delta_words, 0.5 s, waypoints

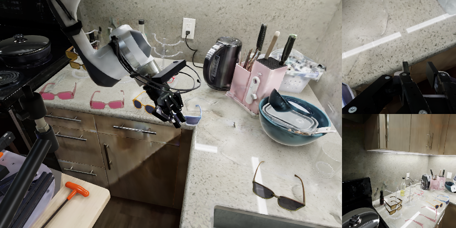R 54 483 562, 59 73 -34, -55 5 -84, 30. Camera 613, 3 63 78, 100 -5 0

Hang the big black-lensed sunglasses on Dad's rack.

R right 173 down 13 near 126 tipnear 4 cw 3 tipleft 1 close 1
